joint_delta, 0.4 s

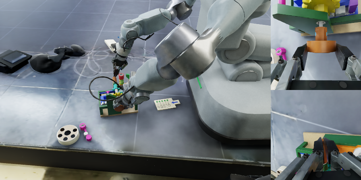R joints -47 65 -9 89 121 26 66, 472 -139 115, 32 5 -95, -93 -16 -32, 6. L joints -5 -48 96 -90 -41 13 -5, 438 104 100, 36 -41 -84, -93 -15 -33, 48. Camera 368 863 873, -1 -76 -65, -100 2 0

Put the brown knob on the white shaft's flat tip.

R500499501500501499500499 L500506500498505492503455
